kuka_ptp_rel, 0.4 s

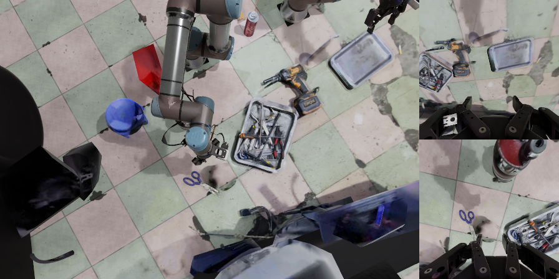R joints 56 -87 102 -113 -81 -52, 543 -466 247, 21 5 -98, -32 95 -2, 48. L joints 71 -126 112 -103 -82 -15, 379 360 421, 48 -2 -88, 3 100 0, 88. Camera 580 -477 1444, -8 4 -100, 42 91 0

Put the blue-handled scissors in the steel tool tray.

R: PTP_REL {A1 1.95, A2 16.12, A3 -12.81, A4 1.01, A5 -4.47, A6 -5.19}
R: GRIP(47.9)
